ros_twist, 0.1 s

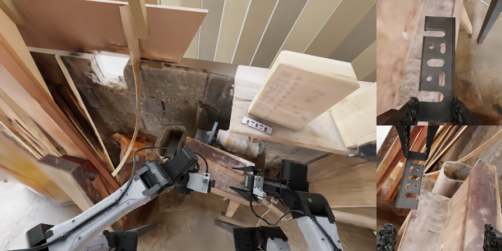R 212 -185 207, 33 85 -41, 92 -20 33, 68. L 217 -41 172, 7 -51 -86, -95 22 -21, 29. Camera 110 -3 785, 50 -2 -87, -2 -100 1

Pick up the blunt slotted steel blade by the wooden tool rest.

right_twist: {linear: {x: -0.001, y: -0.002, z: -0.003}, angular: {x: 0.00, y: 0.00, z: 0.00}}
right_gripper: {position: 0.068}
left_twist: {linear: {x: 0.025, y: -0.023, z: 0.060}, angular: {x: -0.17, y: -0.16, z: -0.05}}
left_gripper: {position: 0.000}
